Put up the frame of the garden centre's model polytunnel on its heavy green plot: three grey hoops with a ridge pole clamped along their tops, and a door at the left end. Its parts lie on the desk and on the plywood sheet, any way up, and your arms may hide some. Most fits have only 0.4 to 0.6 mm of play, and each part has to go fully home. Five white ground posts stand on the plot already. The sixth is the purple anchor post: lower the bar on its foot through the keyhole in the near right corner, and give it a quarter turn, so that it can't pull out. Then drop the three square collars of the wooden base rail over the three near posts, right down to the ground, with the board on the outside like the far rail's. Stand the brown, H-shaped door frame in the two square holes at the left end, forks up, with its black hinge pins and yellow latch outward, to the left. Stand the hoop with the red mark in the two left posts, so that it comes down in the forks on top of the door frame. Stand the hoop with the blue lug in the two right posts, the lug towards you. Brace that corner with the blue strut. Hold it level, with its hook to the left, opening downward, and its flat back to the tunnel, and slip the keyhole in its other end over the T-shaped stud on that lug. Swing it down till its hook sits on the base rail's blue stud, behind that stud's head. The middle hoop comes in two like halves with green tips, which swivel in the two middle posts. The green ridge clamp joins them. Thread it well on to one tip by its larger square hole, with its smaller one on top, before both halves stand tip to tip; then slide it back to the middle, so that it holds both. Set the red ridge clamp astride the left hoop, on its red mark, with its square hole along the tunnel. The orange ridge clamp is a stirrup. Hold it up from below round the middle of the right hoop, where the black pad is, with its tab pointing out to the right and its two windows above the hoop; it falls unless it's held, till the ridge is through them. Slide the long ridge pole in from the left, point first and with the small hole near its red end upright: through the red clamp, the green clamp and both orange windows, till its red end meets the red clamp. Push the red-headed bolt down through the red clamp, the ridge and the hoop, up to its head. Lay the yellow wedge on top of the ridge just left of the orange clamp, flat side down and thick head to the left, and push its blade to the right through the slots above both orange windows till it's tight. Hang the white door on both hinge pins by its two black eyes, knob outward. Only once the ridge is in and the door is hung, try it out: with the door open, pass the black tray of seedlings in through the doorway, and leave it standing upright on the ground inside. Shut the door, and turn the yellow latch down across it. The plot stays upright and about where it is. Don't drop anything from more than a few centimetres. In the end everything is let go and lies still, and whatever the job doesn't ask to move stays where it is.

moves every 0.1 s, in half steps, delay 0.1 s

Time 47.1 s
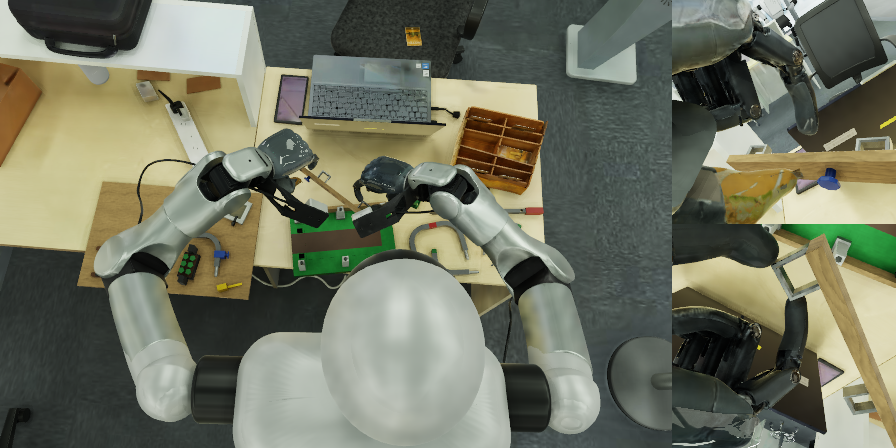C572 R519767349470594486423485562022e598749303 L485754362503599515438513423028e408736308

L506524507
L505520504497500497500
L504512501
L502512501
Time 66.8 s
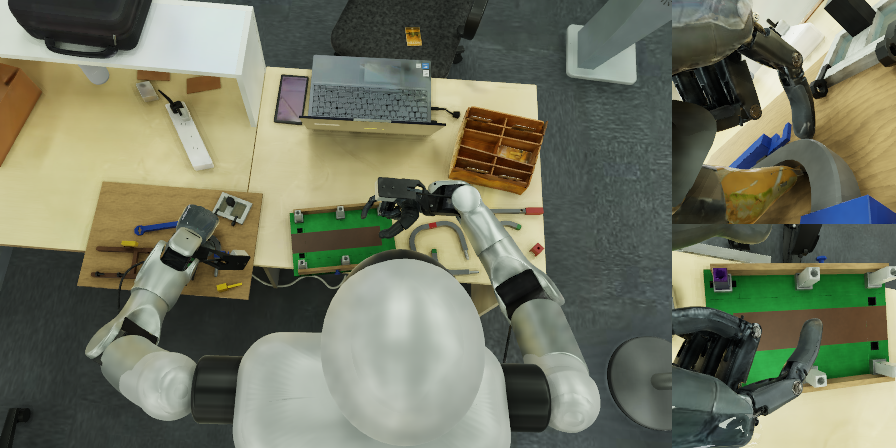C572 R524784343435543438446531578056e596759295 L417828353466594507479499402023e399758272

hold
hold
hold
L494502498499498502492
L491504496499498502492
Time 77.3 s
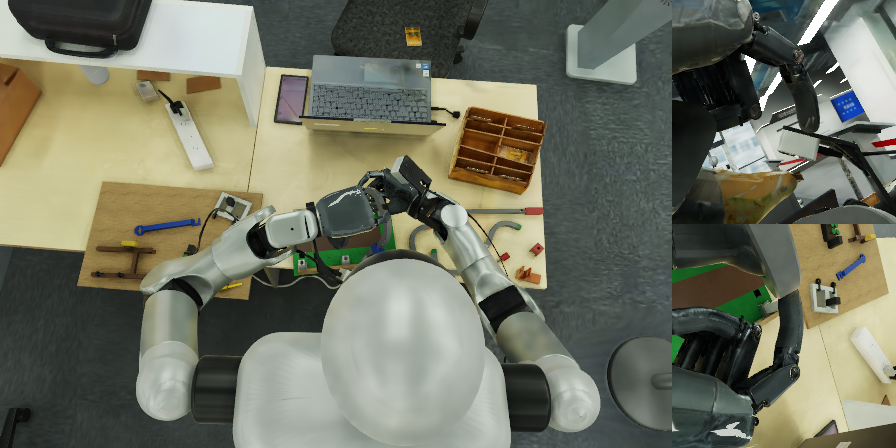C572 R516773358404506474475510596013e588765288 L521747334547574547422560483031e422754299

R551568533518512443491
R551568533520512443491
R551568533520512443491
R539566526515510457491
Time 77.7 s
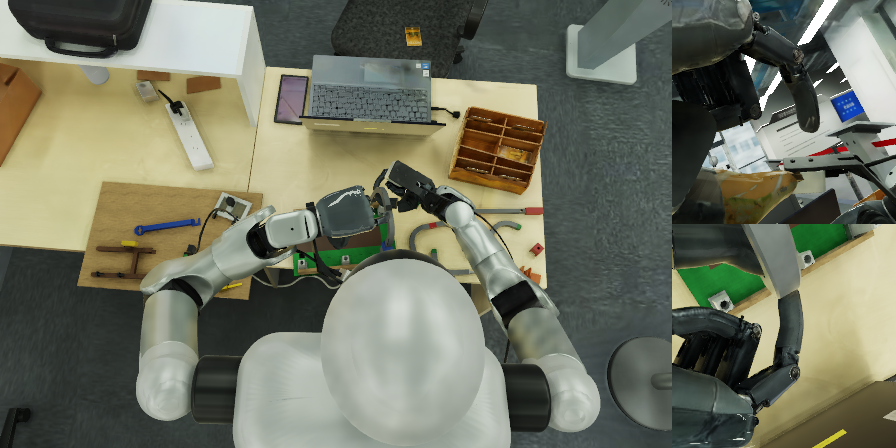C572 R526788365413547487487504599013e594763290 L521747334547574547422560483031e422754299

R529568520510508470491
R514542508504504484491
R502512501
hold
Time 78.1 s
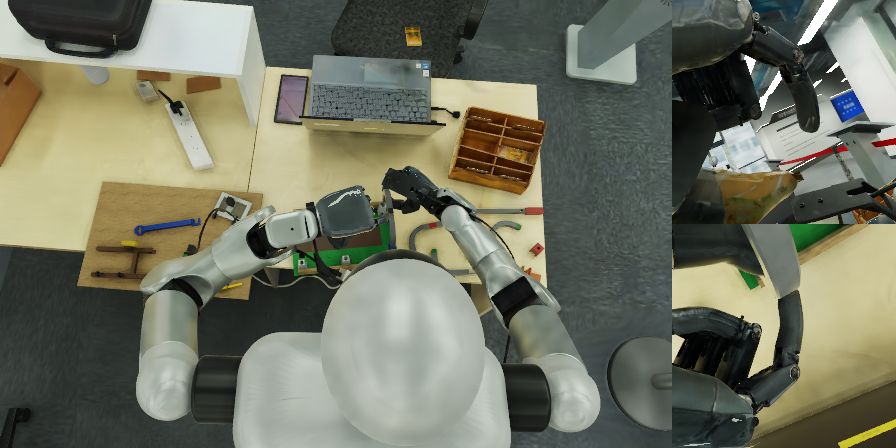C572 R531798368423563494492500600013e595762291 L521747334547574547422560483031e422754299

hold
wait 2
L495514507477492504524
L492528516455484506524
L491532522449480503514
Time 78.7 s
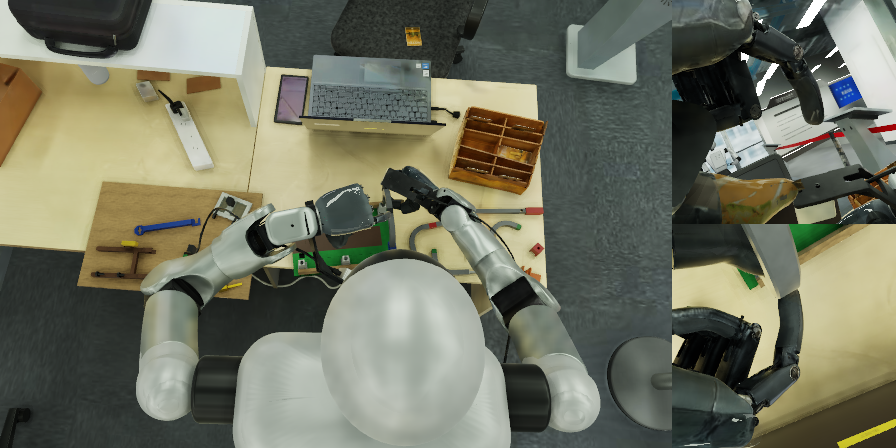C572 R531798368423563494492500600013e595762291 L520749335544581540421556473046e423755299

L494534521449482503500
L494534519447482505500
L494532519447482505500
L494532519448482505500
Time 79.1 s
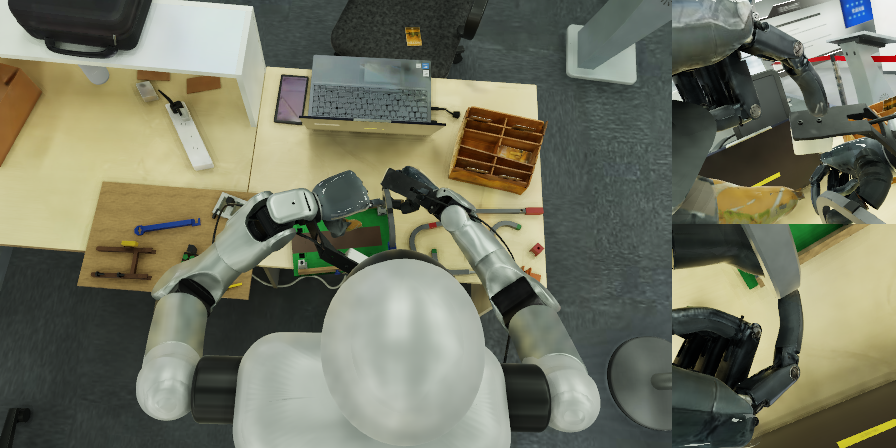C572 R531798368423563494492500600013e595762291 L517756339536592512425536445052e428757298

L494532519448482505500
L496532520447482503500
L496532520447482503500
L496532520448482505500
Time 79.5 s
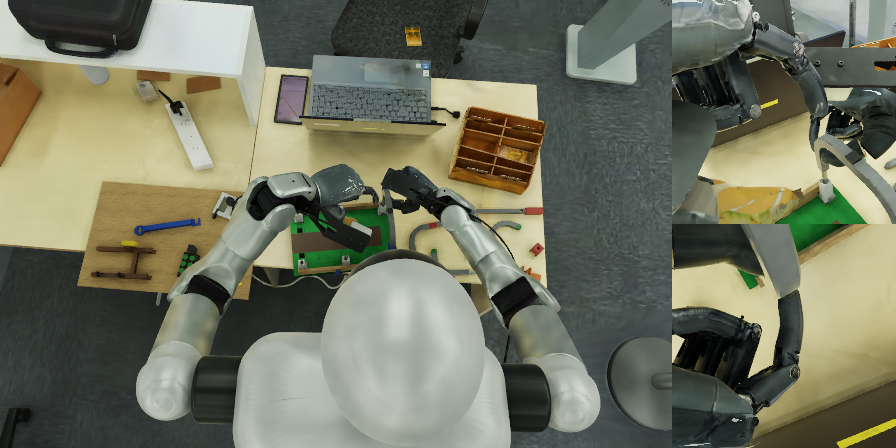C572 R531798368423563494492500600013e595762291 L515764344533592480433508427052e435758298

L496530520448482505500
L498530521447482503500
L499530519447482503500e526480521
L499530519448482505500e519474527
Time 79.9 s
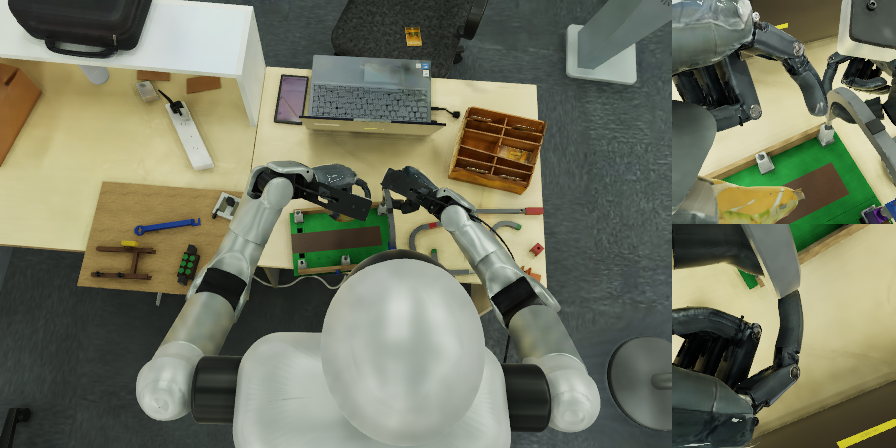C572 R531798368423563494492500600012e595762291 L513771348534580451443475421052e444757300

L490532526450482508500
L493530523448482505500
L498528521448482505500
L498528521448484505500e513440548
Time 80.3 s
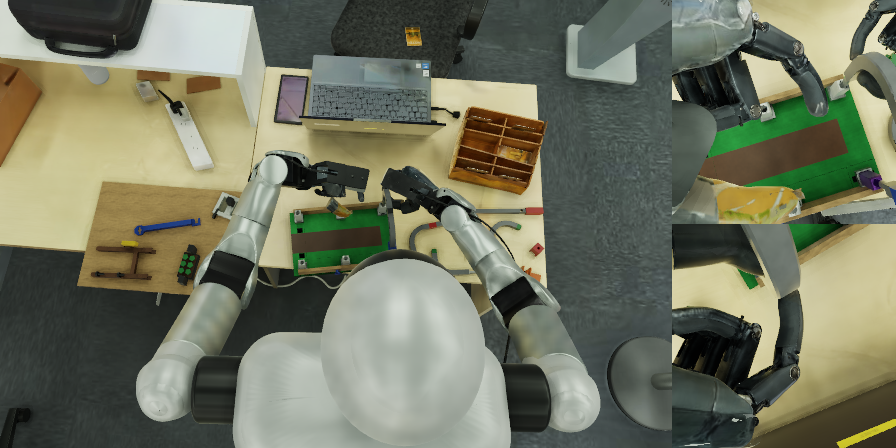C572 R531798368423563494492500600012e595762291 L510779353539558429456444430052e448750306

L497526523448484505500e515408564
L489514523472488506500
L496496516495496502500
L505494504
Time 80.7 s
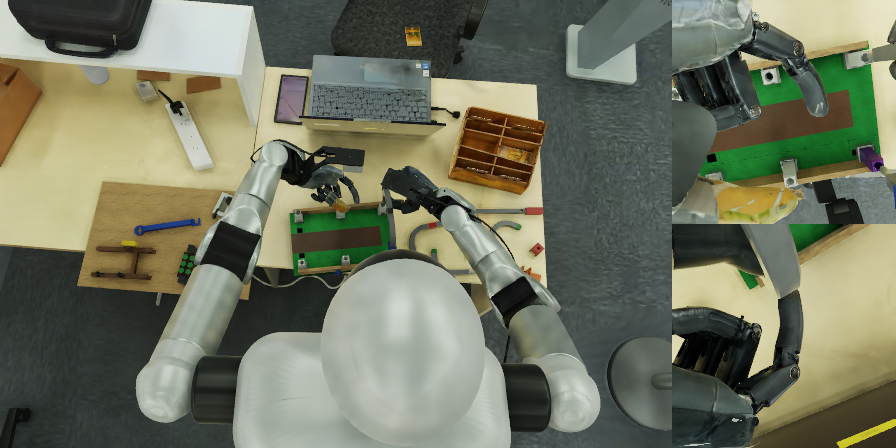C572 R531798368423563494492500600012e595762291 L509784356544538419463425445052e451739314

hold
hold
hold
hold
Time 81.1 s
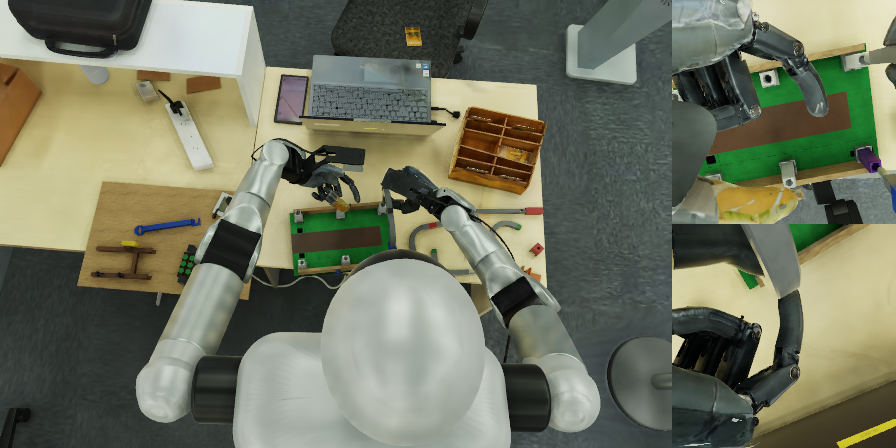C572 R531798368423563494492500600012e595762291 L509783356544538419463426444052e451738314

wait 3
R501498496503500503492
R503498493508498507492
R503502493504498506492
R503504497
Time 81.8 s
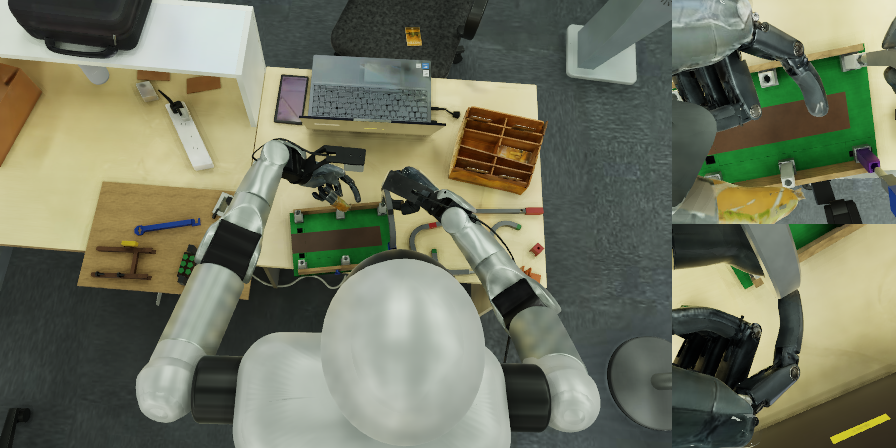C572 R531797367421561495491497600012e595763290 L510783356544539419463426444052e451738314

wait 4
R503502499
R504504500
R503504499
hold
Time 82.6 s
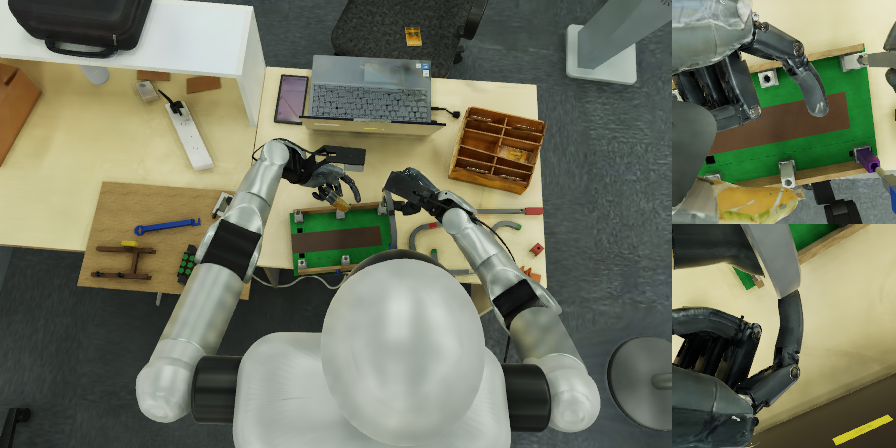C572 R532798367421561495491497600012e595763290 L510783356544539419463426444052e451738314

hold
hold
hold
R498502499
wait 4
R500502500
R500506500
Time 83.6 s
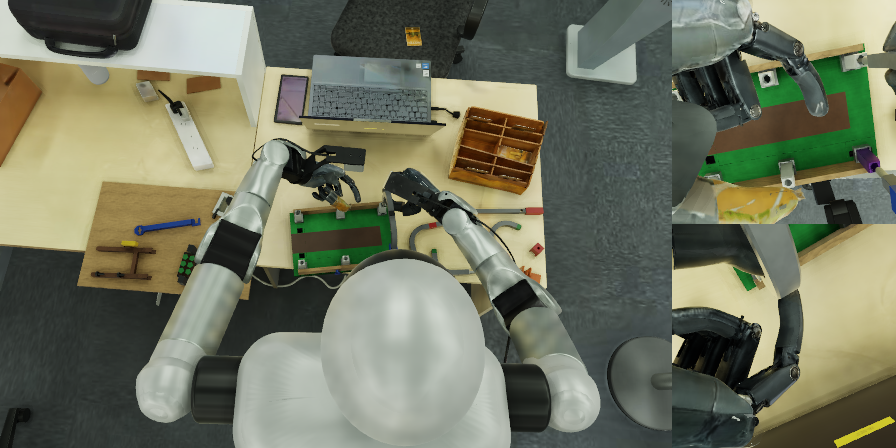C572 R532798367421561495491497600012e595763290 L510783356544539419463426444052e451738314

R500508500
R500508500
R500508500
R500510500
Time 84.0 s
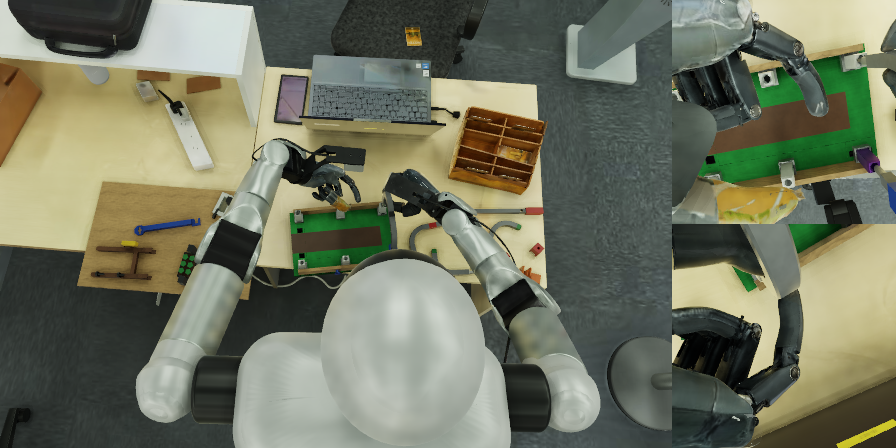C572 R532800367420560495491497600012e595763290 L510783356544539419463426444052e451738314

R500512500
R500514500
R500514500
R501516498
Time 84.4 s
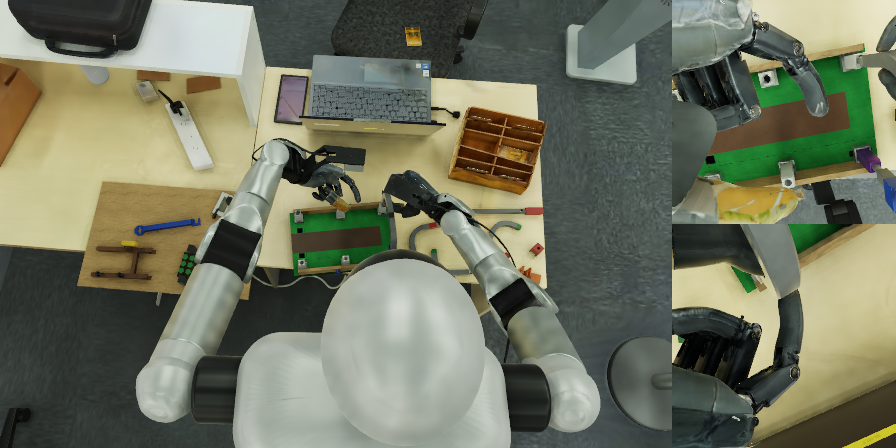C572 R532802367420560495492497600012e594763290 L510783356544539419463426444052e451738314

R501516498
R501514498
R500512500
R500512500501500498492
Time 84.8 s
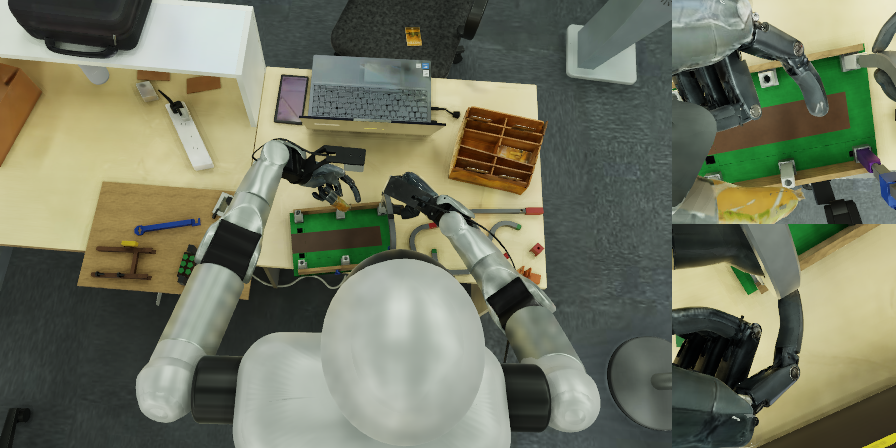C572 R532804367420560495492497600012e593763290 L510783356544539419463426444052e451738314

R501510498
R501510498
R500508500
R500506500
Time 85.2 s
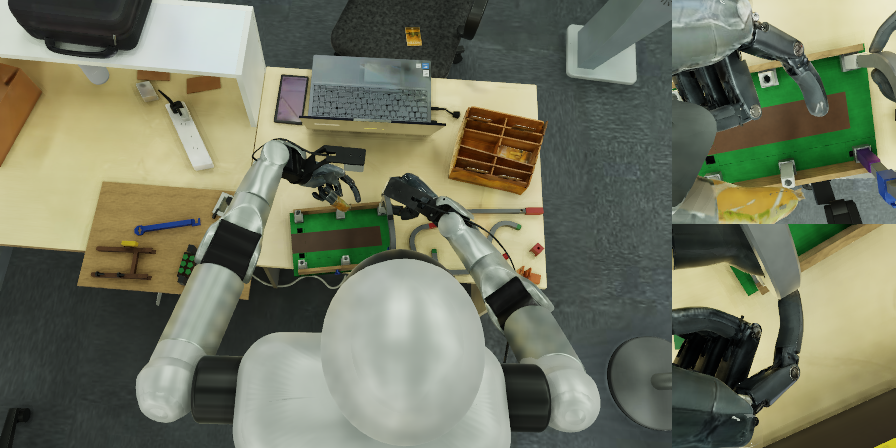C572 R531805367420560496492496600012e592763291 L510783356544539419463426444052e451738314

hold
hold
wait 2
R501502498500500500523
R501502498500500500523
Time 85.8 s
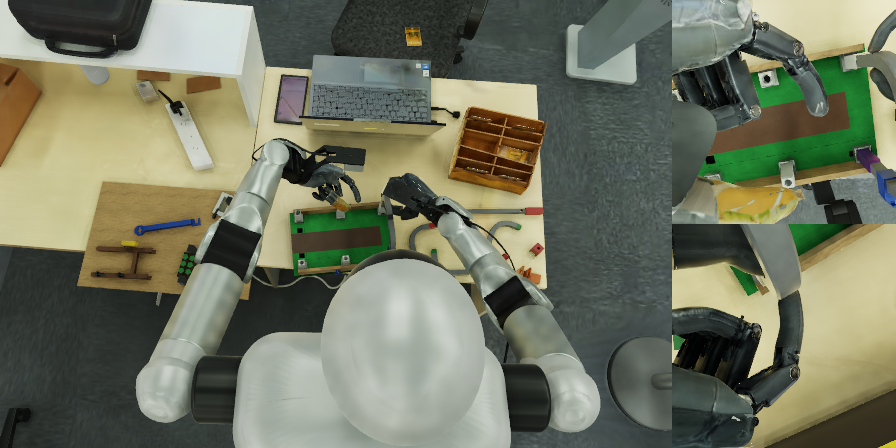C572 R531806367421561496492496600013e591763291 L510783356544539419463426444052e451738314

R501502498500500500514
hold
hold
hold
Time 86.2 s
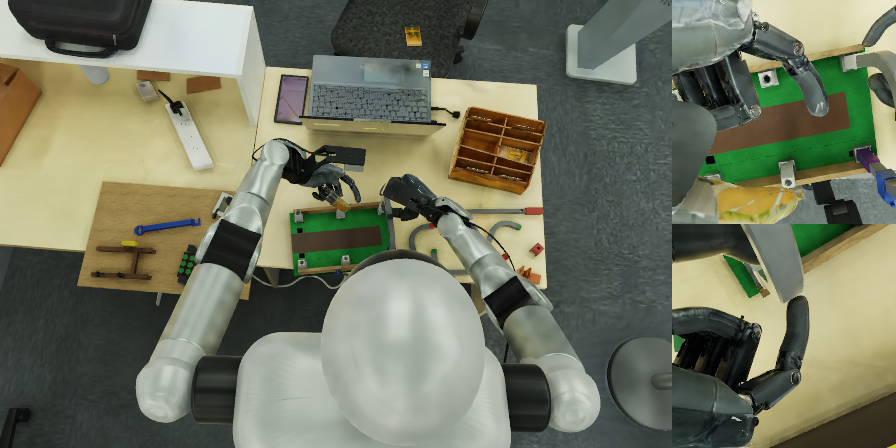C572 R531806367421561496491496600026e591763291 L510783356544539419463426444052e451739314

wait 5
R502498501 L451516498511498511473
R504498501 L404532498522498521473
R504498500 L370552496524496527486
R506498500 L370550496523496529500
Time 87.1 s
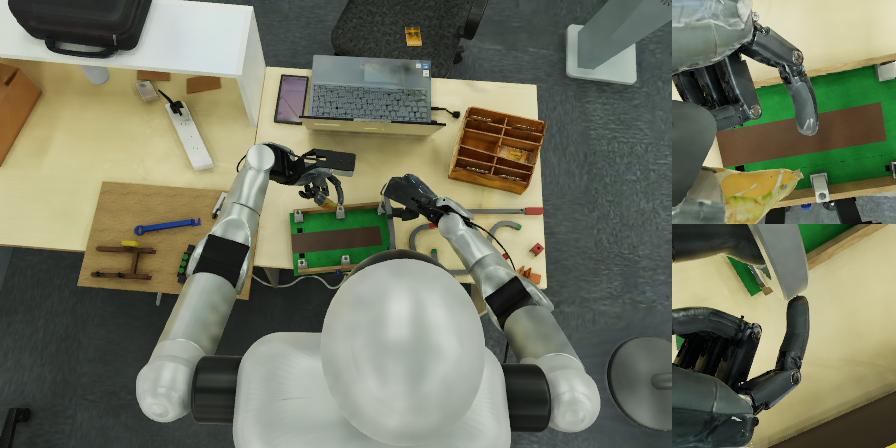C572 R532806367421561496492496600026e592763291 L499786356540551424470429436028e443747309

R506498500 L372546497525494529500e393532462
R504498501 L372546497525494529500e386518461
R504496501 L361548499525496529500
R506496502 L365544498526496527500
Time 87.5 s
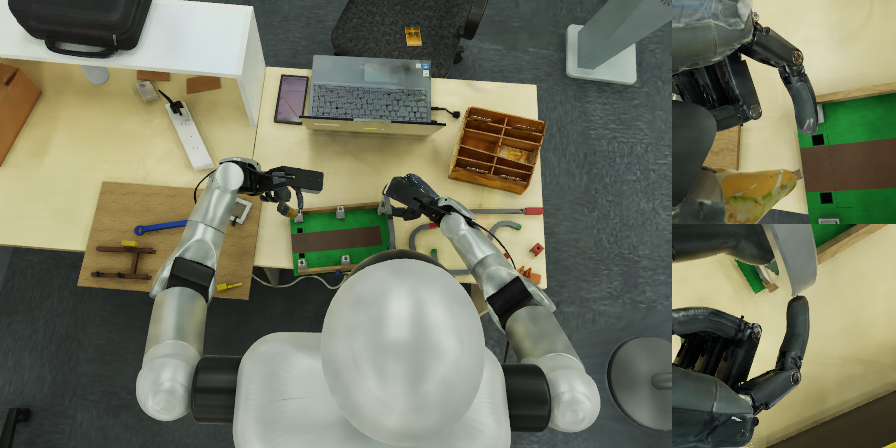C572 R533806367421561496492496600026e593763291 L475794356531571437484438423028e425753301

R506496502 L369544495525496529500
R504496501 L369544493525496529500
R506496500 L371542494525496529500
R508496501 L371542494525496529500
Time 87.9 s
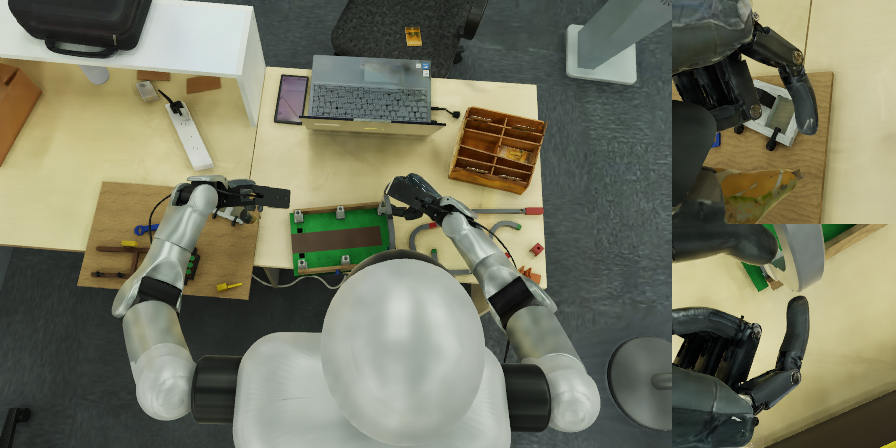C572 R534806367421561496492496600026e593763290 L451801357517587453497453412028e408754292

R508496501 L372542492523496529500
R508496501 L370542491523496529500
R508498501 L372542492523498529500
R510498502 L373542490523498529500
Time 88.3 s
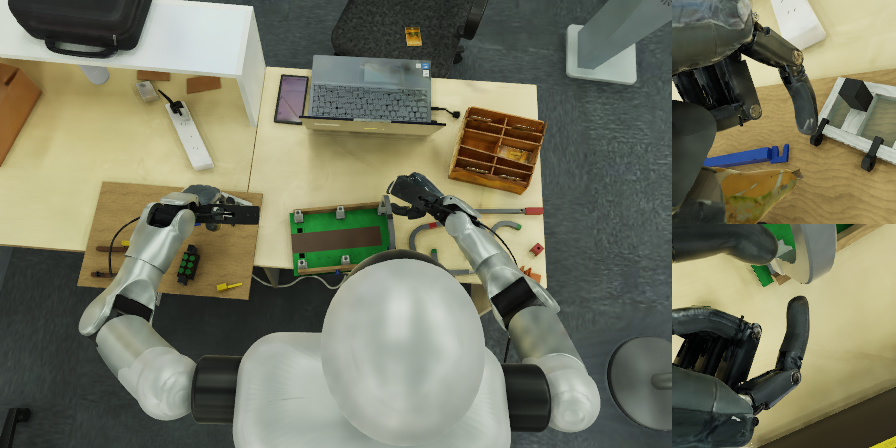C572 R536805368421561496492496600026e595763290 L427809357500596472506472404028e396751283

R510496502 L373542490523496529500
R510496502 L373544489523496529500
R508496501 L380542489521498528500
R508496501 L384542488522498526500
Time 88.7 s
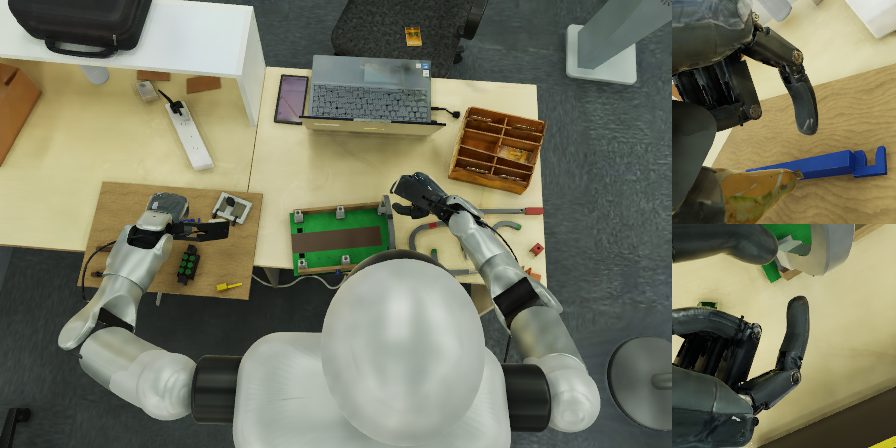C572 R538805368421561496492496600026e596762290 L402816357481598491512493401028e390749276

R504496500 L431526490511498515500
L477512489
hold
hold
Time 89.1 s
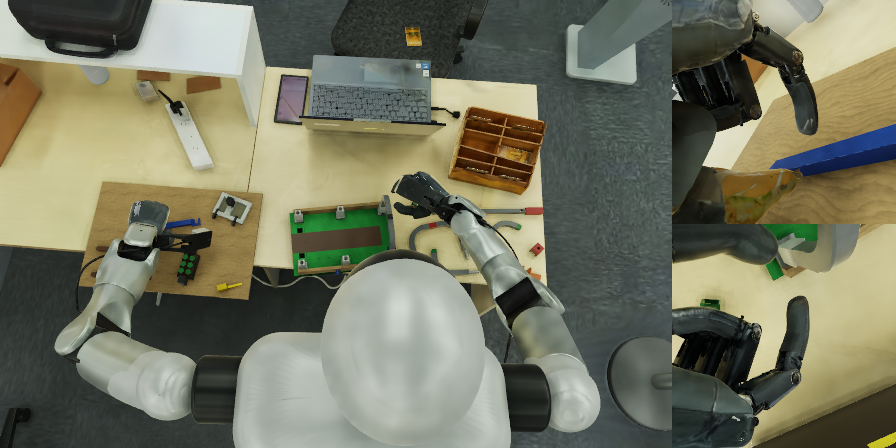C572 R539804368421561496492496600026e597762290 L391821356472596497513501401028e389749273

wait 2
L491506505
L487510512
L487510516502498501500
L494508515
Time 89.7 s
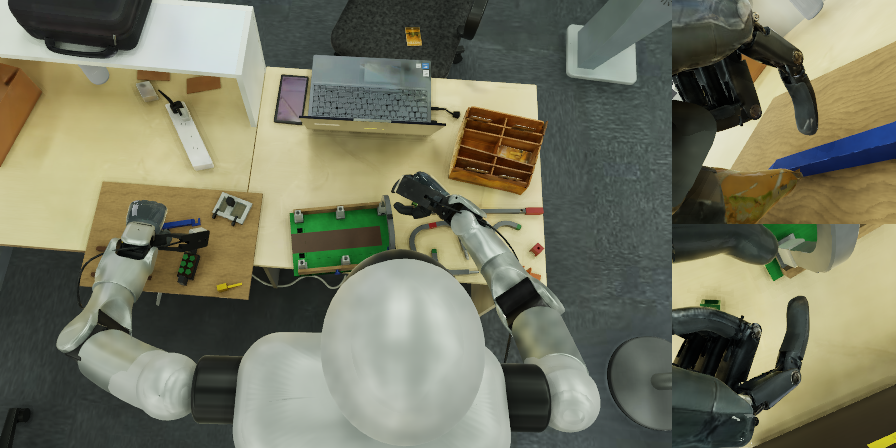C572 R539804368421561496492496600026e597762290 L388822357472596497514501401028e390749275

L498506510
L500506506
L498508506
L496508505
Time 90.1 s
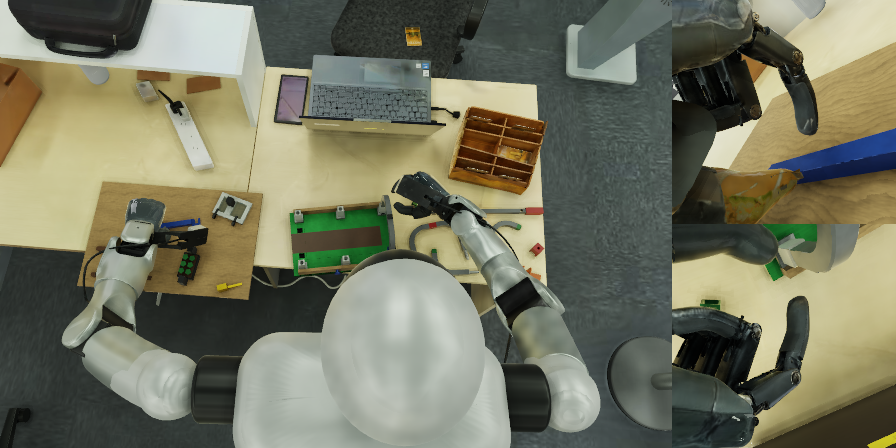C572 R539804368421561496492496600026e597762290 L387823359472596497514501401028e391750277

L497508507
L497508507
L500504504
hold
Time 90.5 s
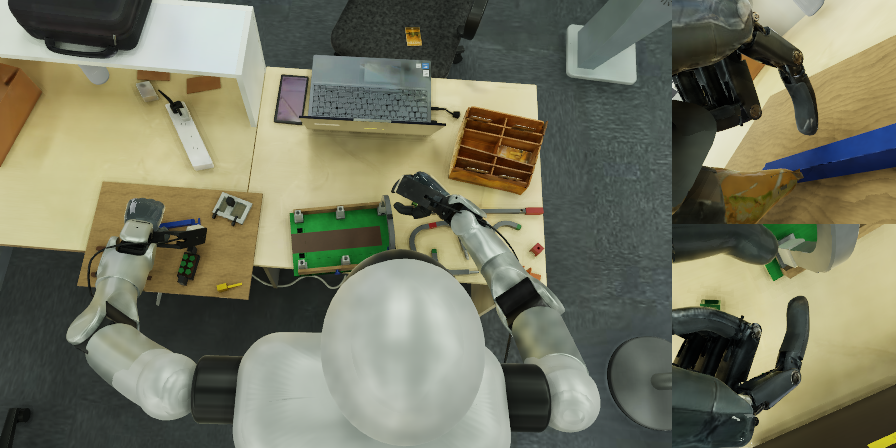C572 R539804368421561496492496600026e597762290 L386825359472596497514501401028e393750278

hold
hold
L499506502
L499510502
L500512500
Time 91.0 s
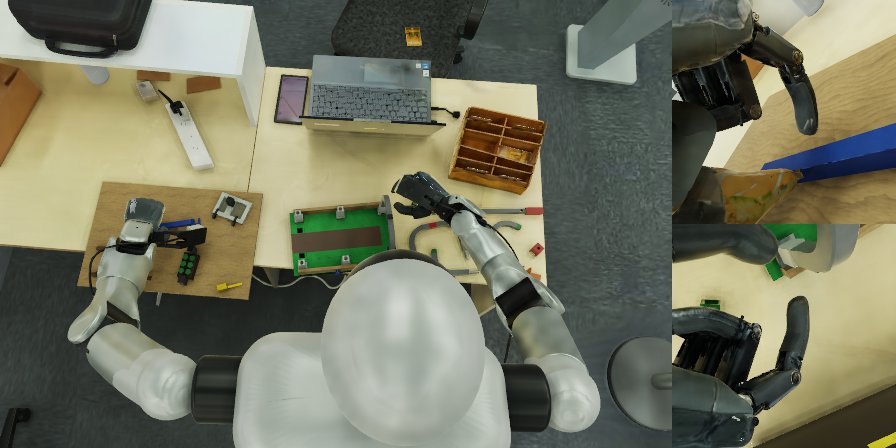C572 R539804368421561496492496600026e597762290 L386825360472596497514502401028e393751279

L500510500
L500508500
L500506500
L502504501500498500495
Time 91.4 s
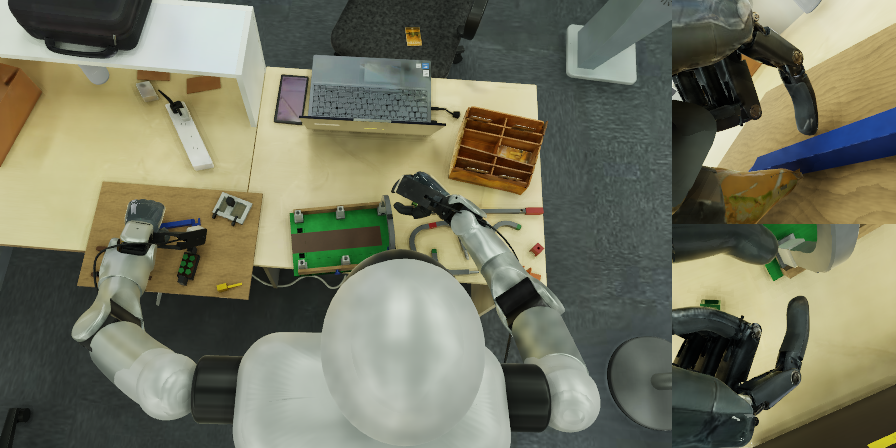C572 R539804368421561496492496600026e597762290 L386827360472596497514502401028e394751280

L502504501500498500495
L500504500
L500504500
L500504500
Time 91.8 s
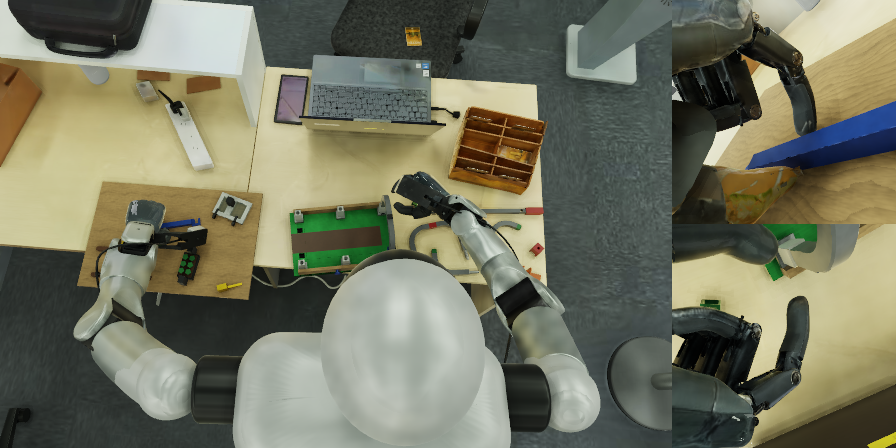C572 R539804368421561496492496600026e597762290 L386828360472596497515502401025e395752280

L500500500
hold
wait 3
L498502499500500500492
L498504499500500500492
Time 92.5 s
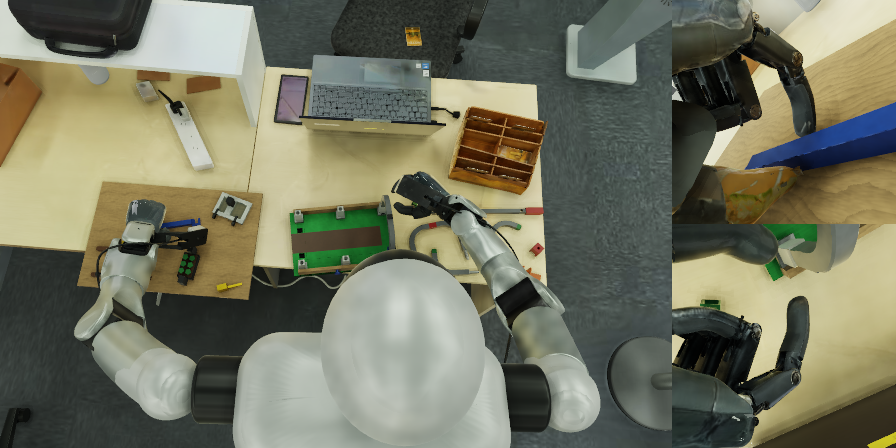C572 R539804368421561496492496600026e597762290 L386828360472596497515502401022e395752280

L500502500500500500482
L502500501500500500486
L502500501500500500491
L502500501500500500491
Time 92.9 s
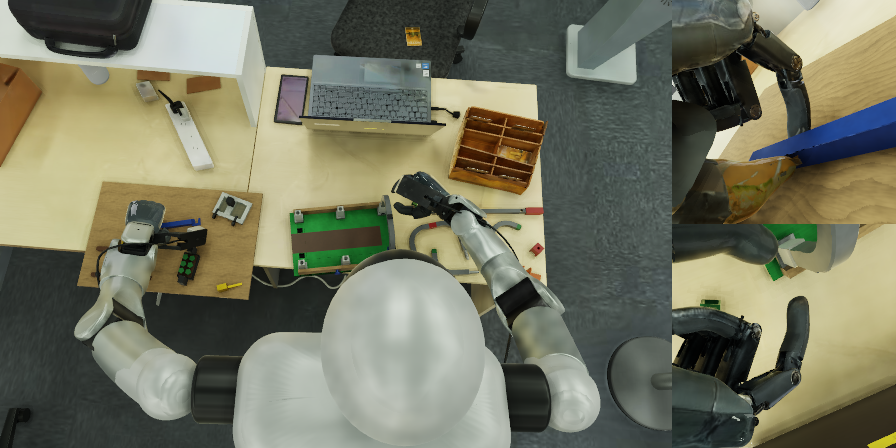C572 R539804368421561496492496600026e597762290 L386828360472596497515502401012e395752280

L501500503500500500491
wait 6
R511476489504494500500 L505476498501502498491
R520450478509486499500 L510452497
R526440474513482499500 L545438490503510488491
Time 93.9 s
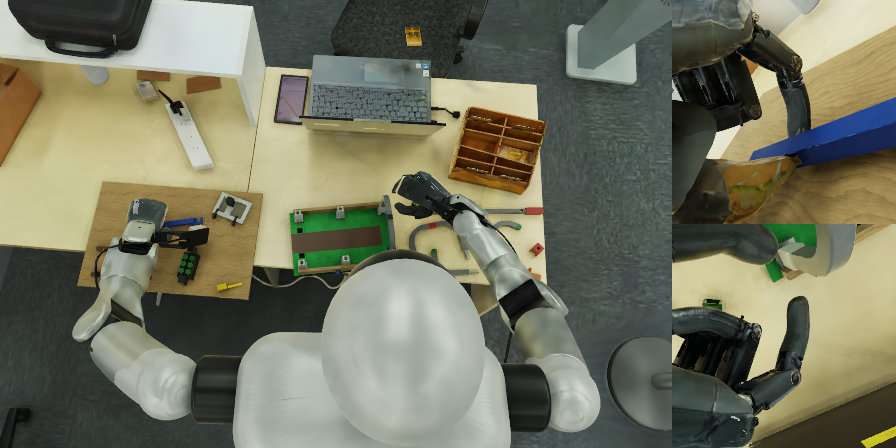C572 R540801366421561494488494599026e600762289 L388825360473596498514501401012e394751279

R524440473514482497500 L581438480503520477491
R521438469514482497500 L600442475503524475491
R518438471514482497500 L598442474503522475491
R514438469516482498500 L602442476504522474491
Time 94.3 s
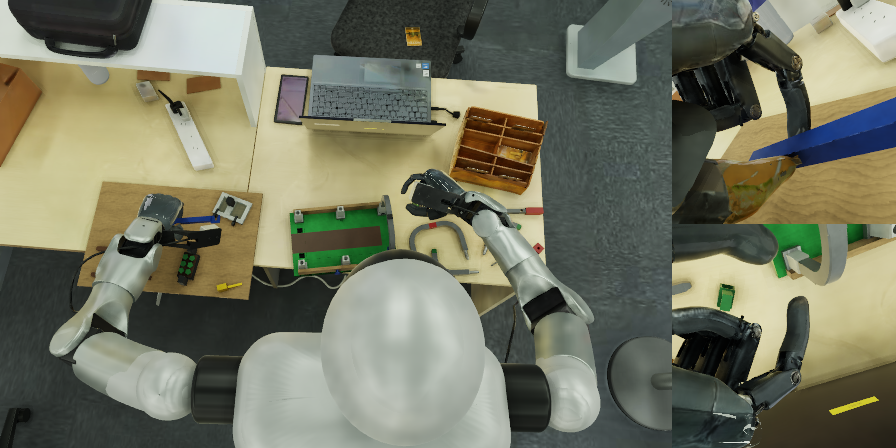C572 R544788360423563490475485596026e611761286 L405813357488599503501503400012e387747272

R512436470516480498500 L601442478504522474491
R510436470515478500500 L604442477502524473491
R507434471516480498500 L606440477502524473491
R502436468516480498500 L605440479504522474491
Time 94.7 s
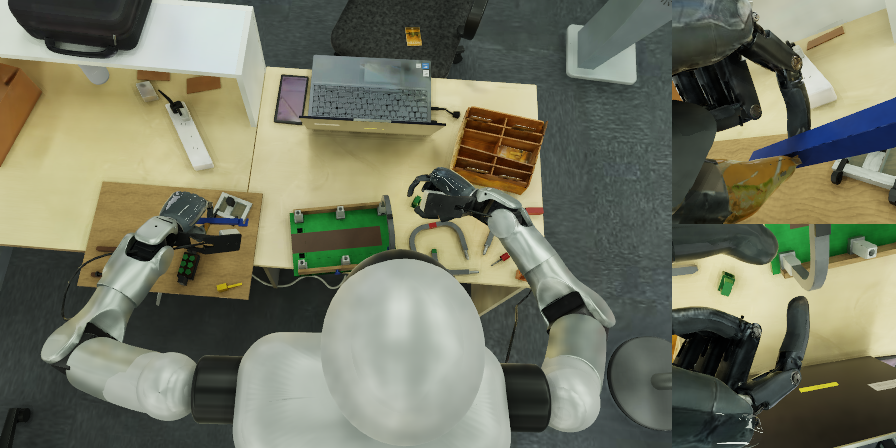C572 R546776353426565485461476589026e618757284 L427801353509599505486506401012e385746270

R497434469518478498500 L606440482504522474491
R491436468518476498500 L609440481505524472491
R487436469519476497500 L612436482505524470491
R478438468519476497500 L612438482505522472491
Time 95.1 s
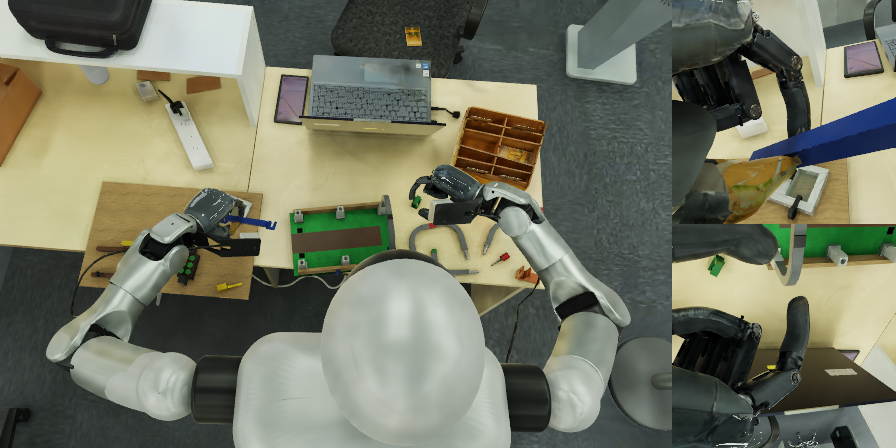C572 R545763347429568481448467578026e623753285 L448789349528596505472513405012e387748271

R475442466520476497500 L612436482505522472491
R468446466520474497500 L612436482505524470491
R463448468519474497500 L614436483505524470491e552536527
R456448470518476498500 L615434481503524471491e559536530
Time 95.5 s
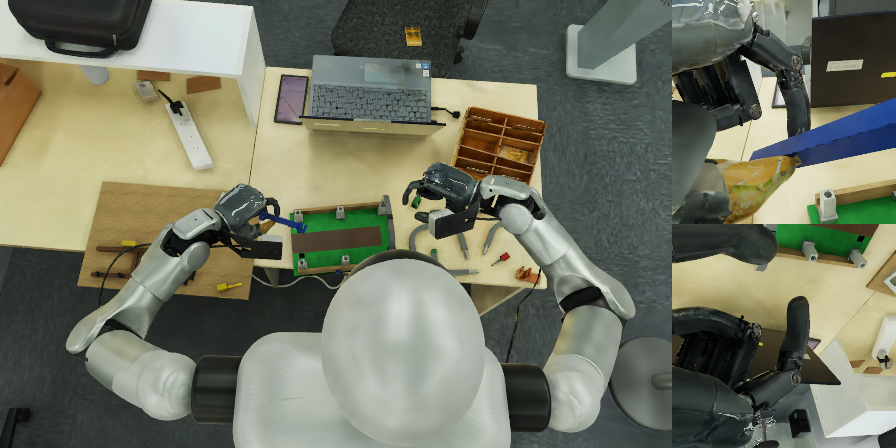C572 R540752340434572478434459563026e623750289 L470777345547588502461522411012e394753275

R452450468518476498500 L617432482504524469491
R448456469518476498500 L615432481505524470491
R447456470518476498500 L614434483505522470491
R445460470518476498500 L614432483505522470491
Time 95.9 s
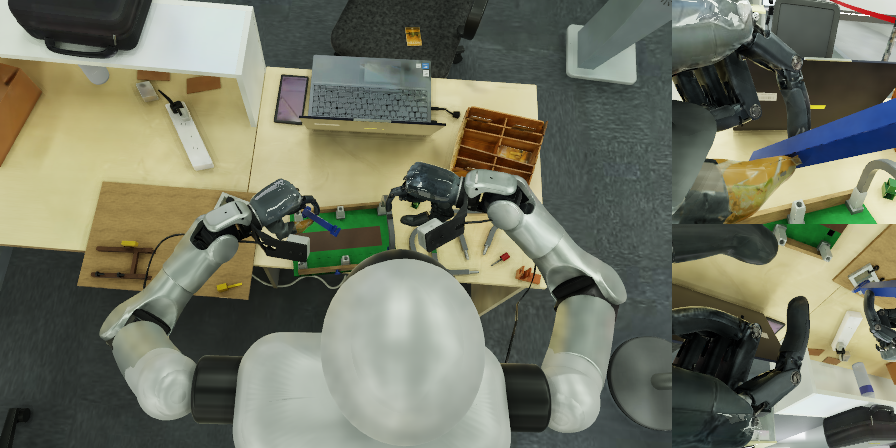C572 R530743334439576477425453546026e619747296 L492765341563578495452533419012e406758282

R443462471518478498500 L615432481504524469491
R462478483512486498500 L571456489503514482491
R485492494504494500500 L525480497501504492491
L502496501
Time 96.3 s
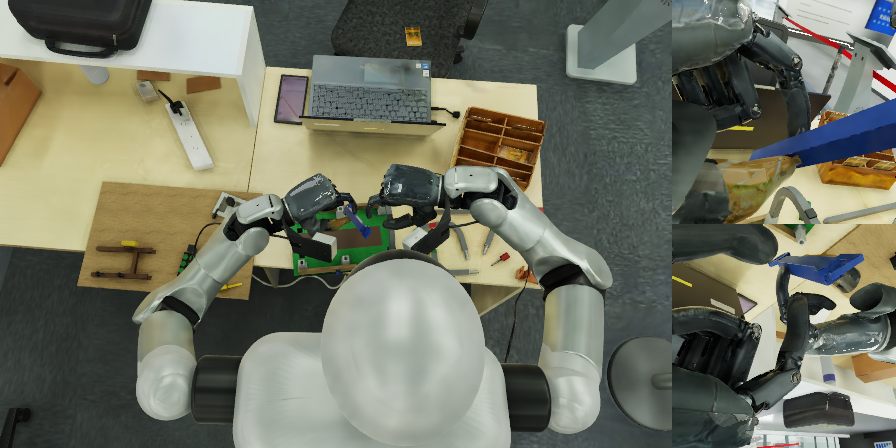C572 R522737329442578477420450532026e613744301 L510755339573567488448542426012e418761288

hold
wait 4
R488504497500496500500
R478508496503494499500
R476508495503494499500
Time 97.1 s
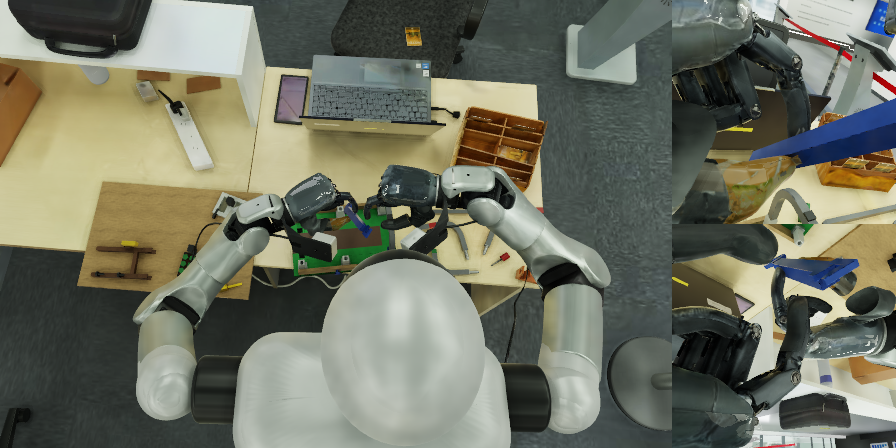C572 R520738329443579476419451531026e611744302 L510755339573567488449543426012e418761288

R480506496500494500500
R484506498500494500500
R492504499
R494504500
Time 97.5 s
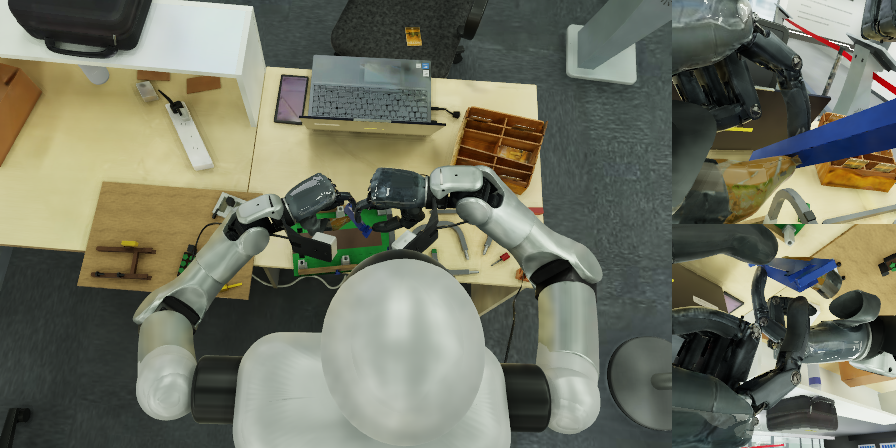C572 R517739328445579474417451527026e608744303 L510755339573567488449543426012e418761288

R493508497
R491512496
R493512497
R496506499
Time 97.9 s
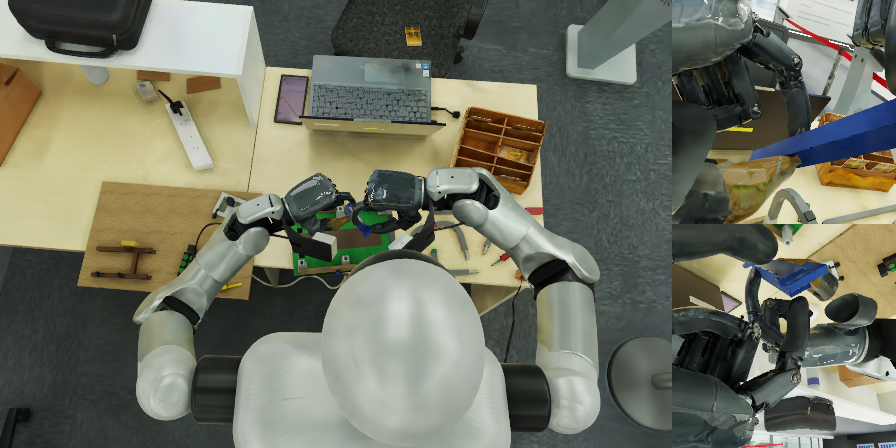C572 R515741328445579474417451527026e608744303 L510755339573567488449543426012e418761288

hold
hold
hold
R499500497499500502487
R499500497499502502487
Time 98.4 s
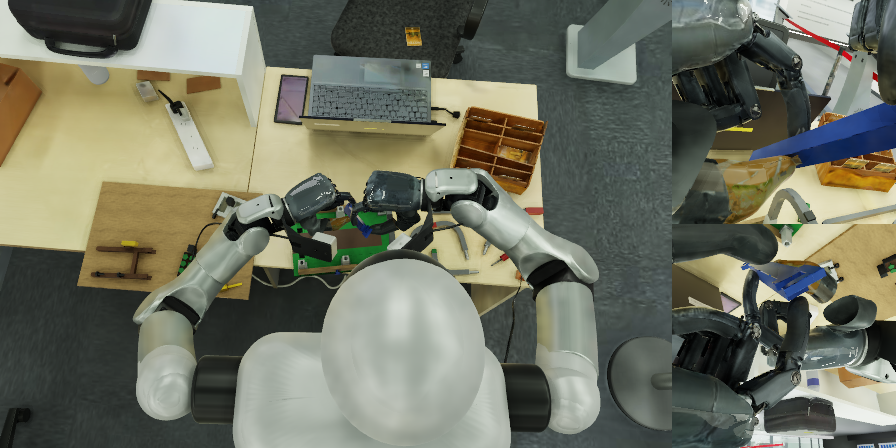C572 R515741328445579474417451527026e607745303 L510755339573567488449543426012e418761288

R499500497500500500478
R501500498500500500485
R500500500500500500492
R500500500500500500492
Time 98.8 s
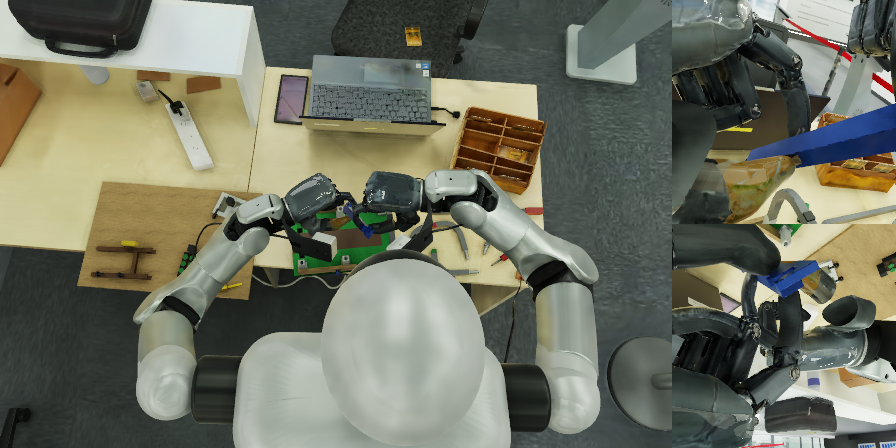C572 R515742328444579474417451527012e607745303 L510755339574567488449543426012e418761288

R500500500500500500492
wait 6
L500500500500500500521
L500500500500500500521
L500500500500500500514
L500500500500500500505
hold
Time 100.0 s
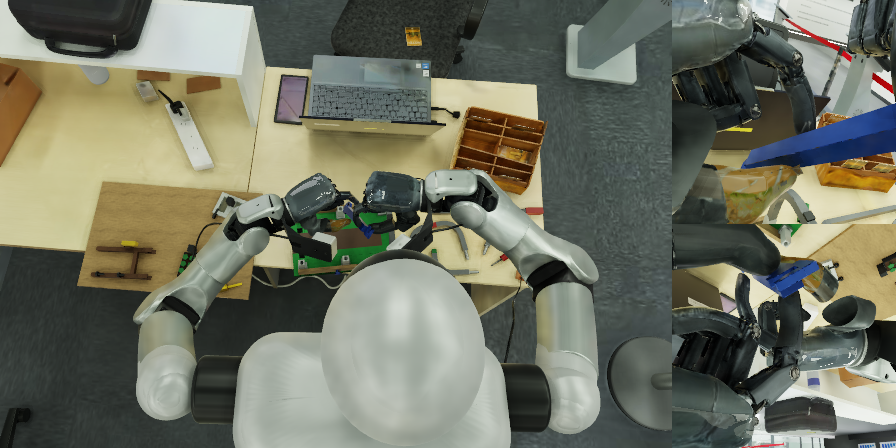C572 R515742327444579474417451527012e607745303 L510755339574567488449543426024e418761288

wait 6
L490492503
L483484504501500503500
L474476505
L467470506
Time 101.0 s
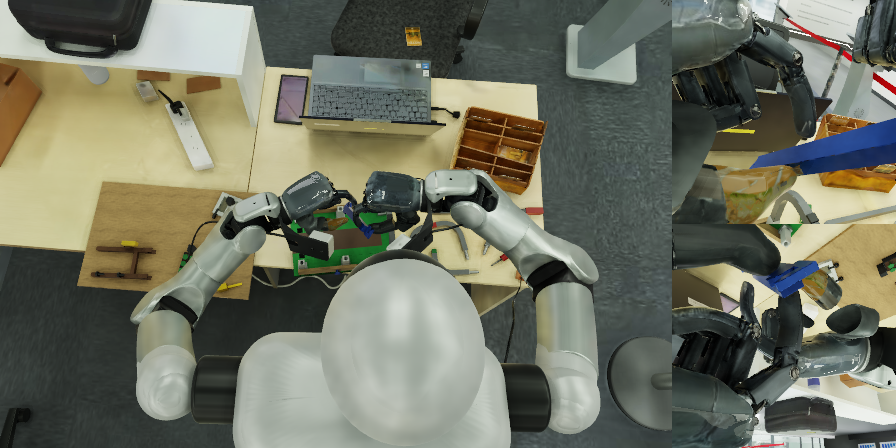C572 R515742327444579474417451527012e607745303 L508753339573567488448543426024e416761288

L478482506
L492494503
hold
hold
